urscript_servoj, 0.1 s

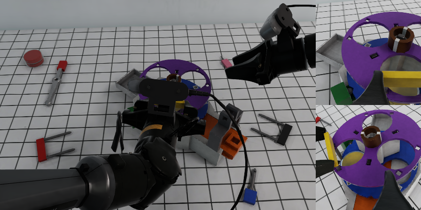R joints 3 105 -77 66 55 -87, 430 -100 192, 31 79 -53, 86 -47 -20, 42. L joints -55 100 -53 -81 -40 56, 372 32 152, 89 -16 -42, -18 -98 -2, 62. Camera 17 48 581, 64 1 -77, -1 -100 -2
servoj([0.0497, 1.8388, -1.3433, 1.1484, 0.9667, -1.5186]) # right
rq_move(146) # right
servoj([-0.9602, 1.7452, -0.9180, -1.4116, -0.6953, 0.9837]) # left
rq_move(97) # left

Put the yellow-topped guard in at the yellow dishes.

servoj([-0.9585, 1.7612, -0.9068, -1.3822, -0.7069, 0.9454]) # left
rq_move(112) # left
